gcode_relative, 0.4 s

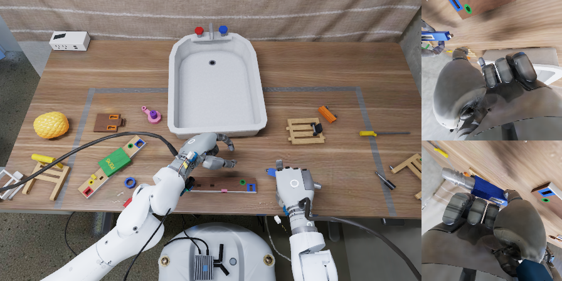R 430 -189 79, 48 -18 -86, -85 16 -50, 13, tips -43 -153 229, -47 -179 233, -20 -142 134, 1 -143 131, 21 -149 123. L 480 -48 117, -4 -62 -78, 98 13 -15, 34, tips -67 144 220, -66 187 220, -32 149 122, -11 151 120, 9 156 112. Camera 158 9 845, 46 1 -89, -1 -100 -1

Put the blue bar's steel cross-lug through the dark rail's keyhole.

T1 G91 G1 X-0.1 Y5.9 Z2.9 A-6.7 B-1.3 C6.6 S0.0
T2 G91 G1 X2.2 Y-21.9 Z-22.9 A-0.4 B0.4 C0.6 S36.3
